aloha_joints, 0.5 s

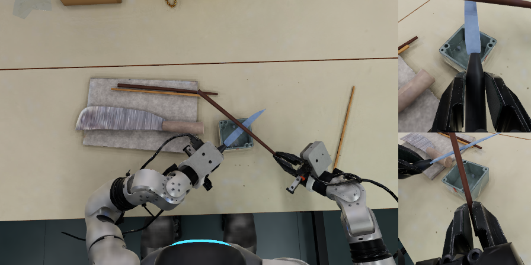R joints 22 -68 -16 -24 49 14 43, 226 -180 97, 53 68 -50, 79 -61 0, 6. L joints -42 28 -34 -37 -92 70 56, 236 -38 90, 52 -59 -62, -76 -65 -2, 20. Camera 148 4 850, 18 0 -98, -1 -100 0
[-0.740, 0.485, -0.601, -0.652, -1.607, 1.226, 0.976, 0.25, 0.378, -1.189, -0.273, -0.415, 0.847, 0.252, 0.751, 0.08]

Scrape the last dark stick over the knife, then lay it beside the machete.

[-0.740, 0.485, -0.601, -0.652, -1.607, 1.226, 0.976, 0.00, 0.376, -1.182, -0.263, -0.419, 0.847, 0.252, 0.749, 0.03]
